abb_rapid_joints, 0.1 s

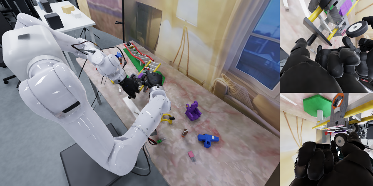R joints -79 -52 63 -89 -57 -37 -19, 440 -72 204, -15 82 -55, -82 -41 -39, 45, tips -23 -123 182, -21 -181 187, -18 -134 104, -4 -136 98, 14 -135 95. L joints 42 -71 -9 -114 73 -25 -67, 325 -61 153, 0 39 -92, 54 -77 -33, 40, tips 2 128 198, 6 179 186, 1 131 108, 14 131 99, 30 132 94. Camera 39 -550 773, 39 54 -75, 81 -59 0
T_ROB_R: MoveAbsJ [-79.1,-51.8,63.2,-89.2,-56.6,-37.5,-19.4], vmax, fine, tool0;
T_ROB_R: g_MoveTo 44.7;
T_ROB_R: Set_thumb [-23.5,-123.3,182.3];
T_ROB_R: Set_index [-20.6,-180.8,186.6];
T_ROB_R: Set_middle [-17.8,-134.1,104.2];
T_ROB_R: Set_ring [-4.1,-136.1,97.9];
T_ROB_R: Set_little [13.6,-134.6,95.2];
T_ROB_L: MoveAbsJ [42.0,-71.1,-9.2,-114.2,73.1,-25.4,-66.6], vmax, fine, tool0;
T_ROB_L: g_MoveTo 40.1;
T_ROB_L: Set_thumb [1.9,127.9,197.6];
T_ROB_L: Set_index [5.5,179.1,185.8];
T_ROB_L: Set_middle [0.9,130.6,108.2];
T_ROB_L: Set_ring [14.0,130.7,98.6];
T_ROB_L: Set_little [30.2,131.7,94.0];

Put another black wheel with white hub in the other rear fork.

T_ROB_R: MoveAbsJ [-79.5,-53.4,62.7,-87.5,-56.1,-37.5,-20.6], vmax, fine, tool0;
T_ROB_R: g_MoveTo 31.8;
T_ROB_R: Set_thumb [-23.6,-123.3,182.3];
T_ROB_R: Set_index [-20.7,-181.0,186.7];
T_ROB_R: Set_little [13.6,-134.6,95.3];
T_ROB_L: g_MoveTo 42.8;
T_ROB_L: Set_thumb [2.2,128.1,197.5];
T_ROB_L: Set_index [5.7,178.9,185.7];
